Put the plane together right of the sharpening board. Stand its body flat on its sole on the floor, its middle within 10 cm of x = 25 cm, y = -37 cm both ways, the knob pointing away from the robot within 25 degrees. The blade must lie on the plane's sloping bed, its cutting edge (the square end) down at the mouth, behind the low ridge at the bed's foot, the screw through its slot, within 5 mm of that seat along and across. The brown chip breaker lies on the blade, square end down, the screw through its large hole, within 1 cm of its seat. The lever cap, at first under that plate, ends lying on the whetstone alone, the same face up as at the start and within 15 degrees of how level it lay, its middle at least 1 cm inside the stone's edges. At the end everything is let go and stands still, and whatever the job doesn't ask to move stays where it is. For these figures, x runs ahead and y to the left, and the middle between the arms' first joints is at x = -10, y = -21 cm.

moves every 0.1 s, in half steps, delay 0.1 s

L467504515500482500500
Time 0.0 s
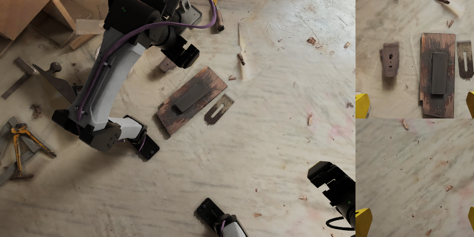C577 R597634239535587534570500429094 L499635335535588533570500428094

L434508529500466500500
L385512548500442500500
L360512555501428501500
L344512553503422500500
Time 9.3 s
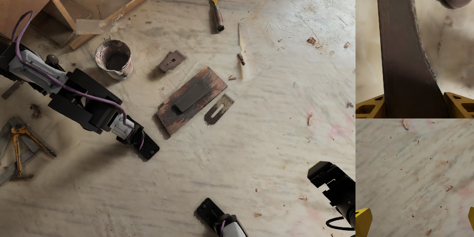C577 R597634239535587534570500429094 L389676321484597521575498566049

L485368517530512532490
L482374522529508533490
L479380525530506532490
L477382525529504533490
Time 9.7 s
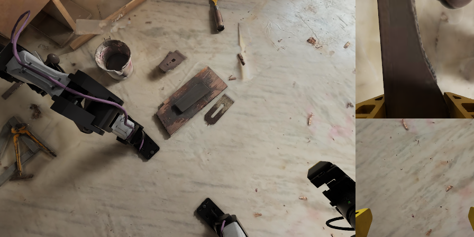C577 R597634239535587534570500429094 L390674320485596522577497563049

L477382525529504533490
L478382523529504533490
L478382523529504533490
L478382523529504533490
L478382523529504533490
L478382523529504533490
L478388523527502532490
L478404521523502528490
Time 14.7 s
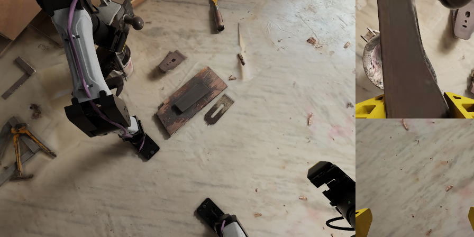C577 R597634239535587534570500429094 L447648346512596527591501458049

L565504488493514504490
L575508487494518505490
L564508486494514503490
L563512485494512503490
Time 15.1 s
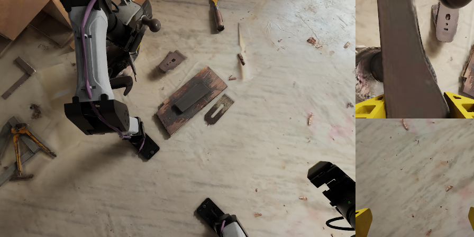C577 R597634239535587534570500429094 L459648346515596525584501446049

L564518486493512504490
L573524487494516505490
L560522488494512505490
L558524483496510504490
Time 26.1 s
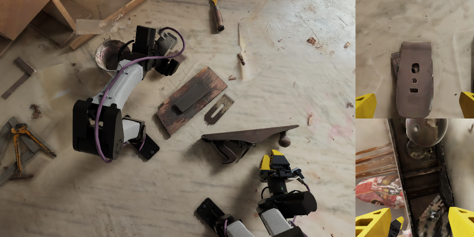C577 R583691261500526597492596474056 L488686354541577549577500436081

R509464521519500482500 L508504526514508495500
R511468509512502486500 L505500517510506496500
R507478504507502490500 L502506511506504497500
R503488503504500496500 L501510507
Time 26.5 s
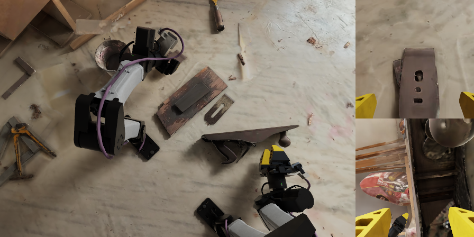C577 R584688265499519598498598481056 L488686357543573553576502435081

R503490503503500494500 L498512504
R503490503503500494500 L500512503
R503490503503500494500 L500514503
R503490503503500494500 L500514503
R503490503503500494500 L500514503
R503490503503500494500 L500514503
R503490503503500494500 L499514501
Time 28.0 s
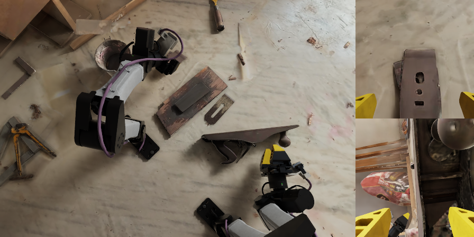C577 R584687265500517598500598483056 L488687357544573553575502434081

hold
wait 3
R492502521501502499500
R486506538
R487510542503502497500
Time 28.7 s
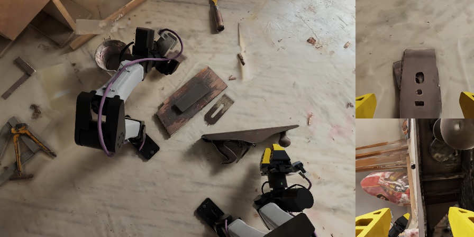C577 R583687267499517599501599483056 L488688357544573553575502434081

R496512537503506500490
R508506531503508497490
R509500530503508497494
R508502526503506497500
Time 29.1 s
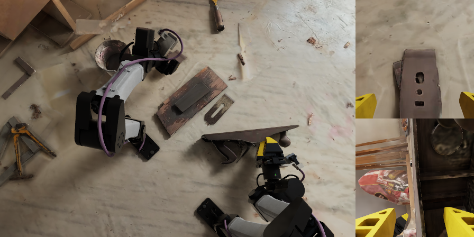C577 R580688273499517599502599484047 L488688357544573553575502434081

R508506517
R507510513500504503493
R505508514500504503493
R502510517
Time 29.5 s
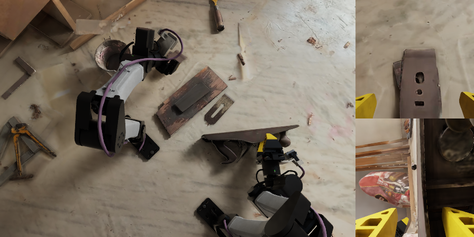C577 R581688276501515599503599485042 L488688357544573553575502434081

R501512518
R498512513
R496512507
R493512504497498506500
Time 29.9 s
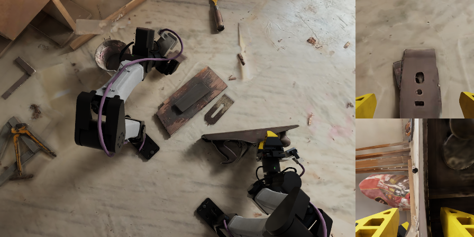C577 R582688278503514599504599485040 L488688357544573553575502434081

R493512504497496506500
R493512501497496506500
R493512501497496506500
R493514501497496506500
R493514501497496506500
R493514501497496506500
R493512501497496506500
R493514501497496506500
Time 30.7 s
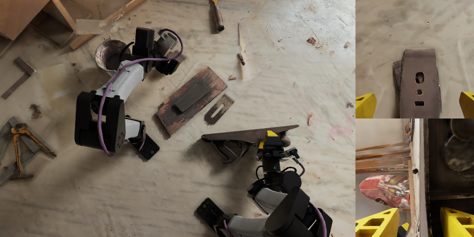C577 R582688278504514599504599485040 L488688357544573553575502434081

R492512500497496506500
R492512500496496504500
R492510500496496504500
R492510500496496504500
R492510500496496504460
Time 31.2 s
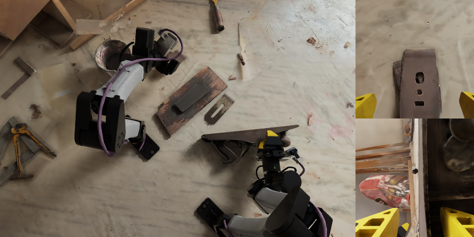C577 R582688279504514599504599485040 L488688357544573553575502434081

R492512500497496506460
R492510500498496504482
R494504497
R494504497
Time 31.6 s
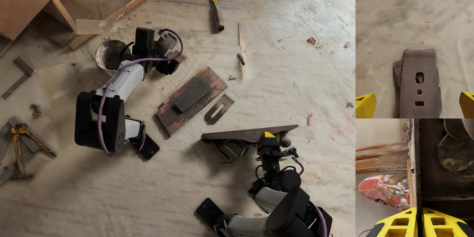C577 R582689279503516599502599484005 L488688357544573553575502434081

R494504497
R494490497489492502496
R494476497477488502496
R493466496463482502496
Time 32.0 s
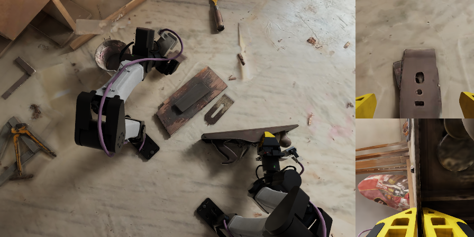C577 R582689279502518598502598482004 L488688357544573553575502434081

R489456497458476499497
R489450502456474497497
R490442507458472496497
R487436512462472495497
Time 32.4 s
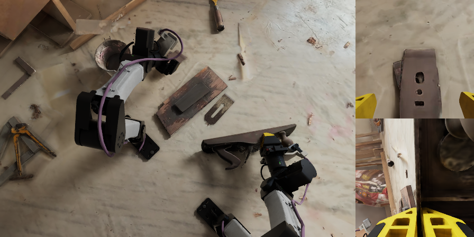C577 R581689278495545589508589456004 L488688357544573553575502434081

R481428515465472495497
R477424519469472493497
R477420525473470492497
R482422531476470489497
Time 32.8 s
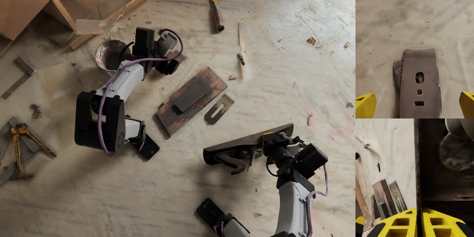C577 R579690277488571570518571432004 L488688357544573553575502434081

R486426532478472488497
R488432531478474485497
R485438528476476484497
R484444524474478484497
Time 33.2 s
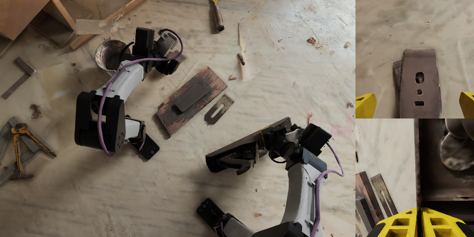C577 R578689280486585550535552422004 L488688357544573553575502434081

R484450521472478482497
R487456515471480481497
R488460511469480479497
R489466505468482475497
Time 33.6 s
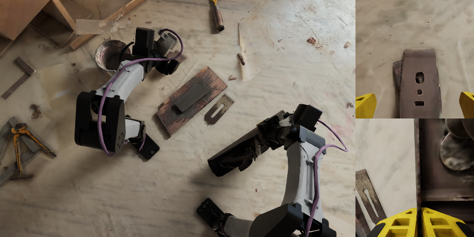C577 R576690284490594532551532420004 L488688357544573553575502434081

R491468503467482474497
R493474496464482471497
R496476490463482469497
R502490482474488475497
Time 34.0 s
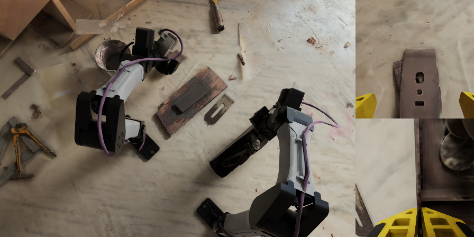C577 R573695289499599515563512423004 L488688357544573553575502434081

R506500475481496482497
R509506469488500490497
R511516468489502491497
R511516468490502493497
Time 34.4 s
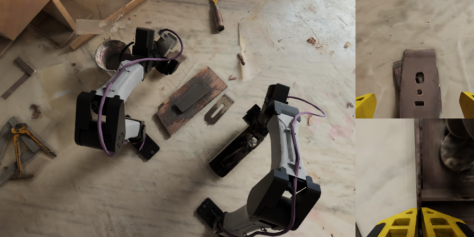C577 R572701290504599509567504426004 L488688357544573553575502434081

R511512471492502494497
R508504473493502496527
R508504471492502494527
R509500469490502495520
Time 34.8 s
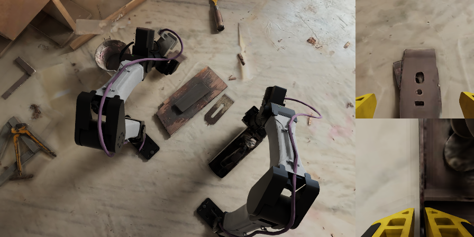C577 R571703290505599510568504426019 L488688357544573553575502434081

R515502464487502495500
R514502462487502495500
R514502462487502495500
R514474462487502495500
R514446462487502495500
R515414464487502495500
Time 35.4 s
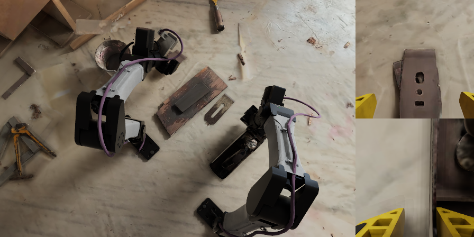C577 R571703291505599511568505427029 L488688357544573553575502434081

R515388464489502494500
R514388465489502494500
R508402462487502495500
R504440458484502498500
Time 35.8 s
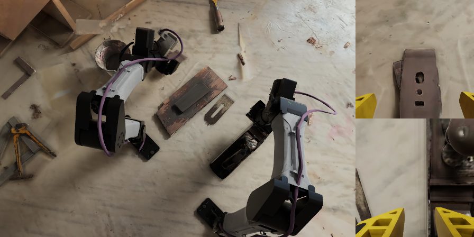C577 R572689292506599512567505426029 L488688357544573553575502434081

R503470456483502499500
R504486458484502498500
R505486465489502497500
R508486471492502497500
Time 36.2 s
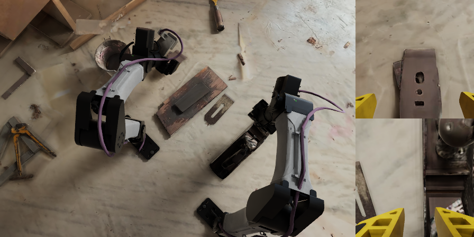C577 R572685290505599509567503426029 L488688357544573553575502434081

R509486475493502496500
R509486475493502496500
R509486475493502496500
R509486475493502496500
R509486475493502496500
R509486475493502496500
R509486478494500497500
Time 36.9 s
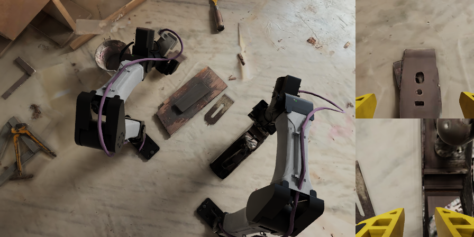C577 R572685289506600508567502426029 L488688357544573553575502434081

R506488483
R503494492
R502498496
hold
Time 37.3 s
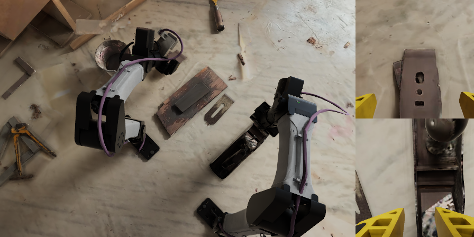C577 R573683287507600506567500426029 L488688357544573553575502434081

hold
R473498515510498488511
R442500532519496477511
R404500552535496461521
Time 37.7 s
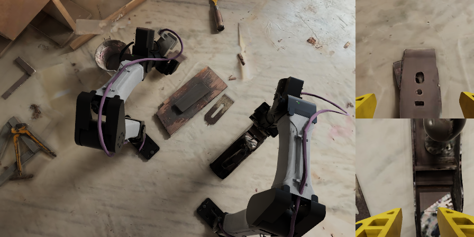C577 R572683286509599507567499426037 L488688357544573553575502434081

R379498578551496452516
R380508591560500447524
R392512599565506447516
R432534586556510458514
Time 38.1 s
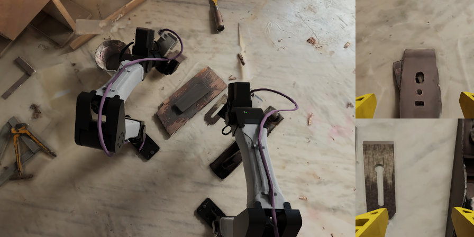C577 R549685293529592526575495434066 L488688357544573553575502434081

R465552568545514469507
R497562547530516482505
R512564533519514488500
R508540523514510495500
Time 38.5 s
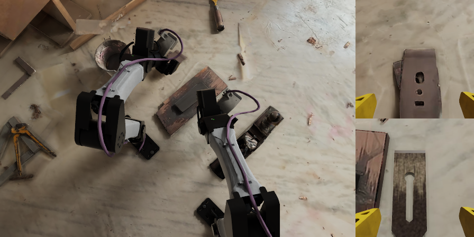C577 R541692301542581541574496433077 L488688357544573553575502434081

R504522519513508496500
R502516514509506497500
R501518507504504496500
R503520503
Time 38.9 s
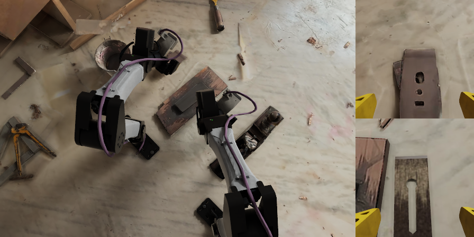C577 R542693303544578544573499431077 L488688357544573553575502434081

R503522503
R503522500
R503524500
R503524500
R501524501
R501522501
R501522501
R503522500
R504530504499490499508
R507538507499476499508
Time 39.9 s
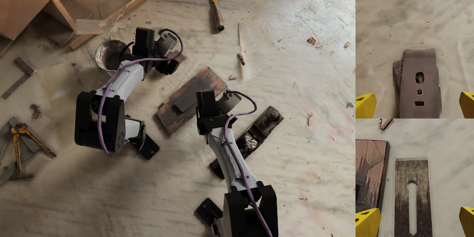C577 R542693303544578545573499431079 L488688357544573553575502434081

R504544510499464499512
R501536516501460501508
R495520524507462502505
R489510527511470503500
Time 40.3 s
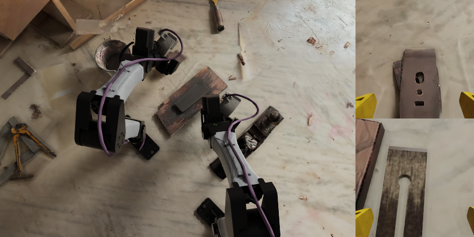C577 R544700301539580547581495442092 L488688357544573553575502434081

R486508526511478503500
R487510521510482505500
R490514518508486503500
R493516513506488503500
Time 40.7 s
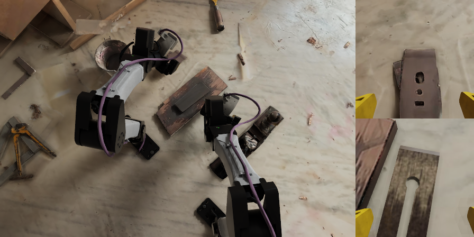C577 R543702303533579552587497450092 L488688357544573553575502434081

R494512511506492503500
R494512508504494502500
R494512505
R494512505
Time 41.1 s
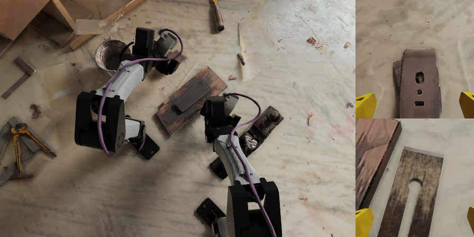C577 R543702304531578554588497453092 L488688357544573553575502434081

R494512505
R494512505
R494512505
R494512505
R494512503
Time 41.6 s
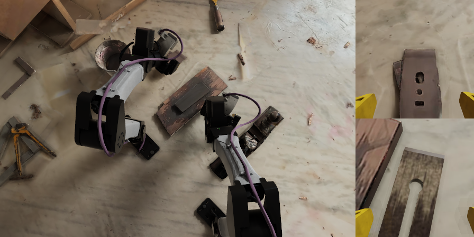C577 R543702304531578555588498453092 L488688357544573553575502434081

R496512501
R497512500
R497510500
R499512499
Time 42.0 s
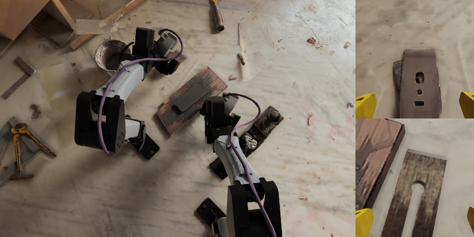C577 R543702305530577556589499454092 L488688357544573553575502434081

R499510499
R499508499
R499506499
R499506499
R499506499
R499506499
R499506499
R500506497
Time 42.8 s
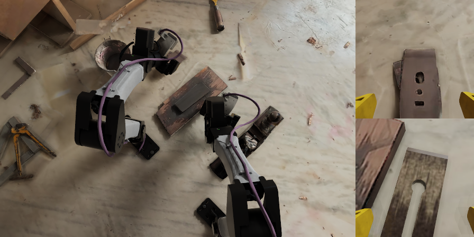C577 R543703305530577556589499454092 L488688357544573553575502434081

R500504497
hold
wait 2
R501508499
R503514497
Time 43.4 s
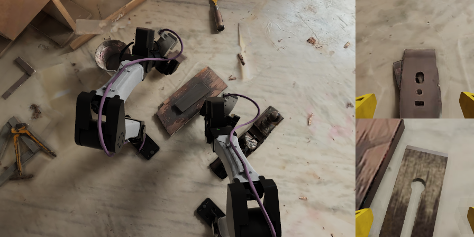C577 R543704305530578555589499454092 L488688357544573553575502434081

R504518496
R503518497
R504516502
R504510504
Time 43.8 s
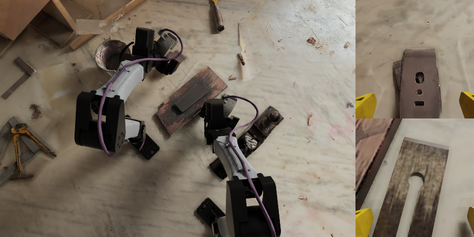C577 R543706303530578555589498454092 L488688357544573553575502434081

R503508506
R500508506
R500508503
R500508503
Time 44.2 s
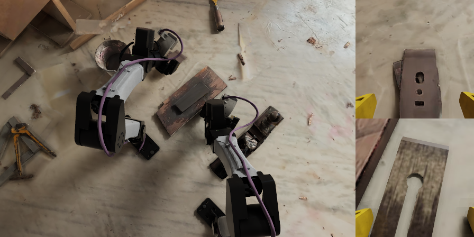C577 R543707304530578555589498454092 L488688357544573553575502434081

R500508500
R499506501
R500508500
R500508500
R500506500
R500508500
R500508500
R499508499
R500508500
R500508500
R500508500
R499514499499500501487
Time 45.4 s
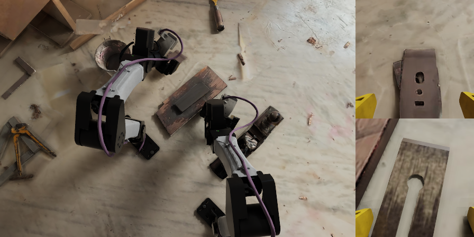C577 R543707304530577556589499454092 L488688357544573553575502434081

R499522499499500501487
R502522496497512500482
R500522492496522501488
R502520487493532504490
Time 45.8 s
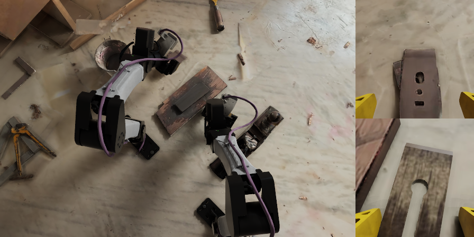C577 R544707306532575558588499452073 L488688357544573553575502434081

R501522483490536504495
R499522482490528504500
R498522477490518504500
R496522476489510505500
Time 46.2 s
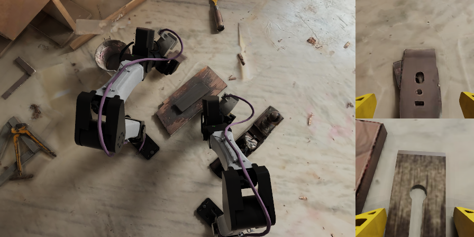C577 R545707307540574554580500440065 L488688357544573553575502434081

R494522476489506505500
R494522476487504504500
R492522477487502504473
R492524477487502504473
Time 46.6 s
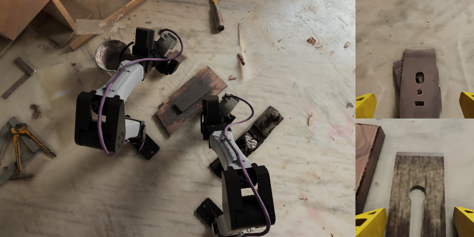C577 R545707307541574554579501438061 L488688357544573553575502434081

R492522477487502504482
R492522477487500504482
R492522477487500504482
R492468480486500508490
R493414481486502511490
